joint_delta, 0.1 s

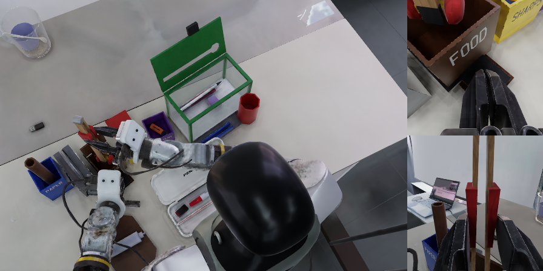R joints -49 2 45 11 26 9 -14, 341 175 198, 68 73 6, 74 -68 0, 21. L joints -10 68 -34 -12 -56 15 -4, 289 169 20, 67 -42 -61, -53 -85 0, 0. Camera -51 124 968, 34 -19 -92, -49 -87 0

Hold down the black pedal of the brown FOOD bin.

R508503506512495485503479
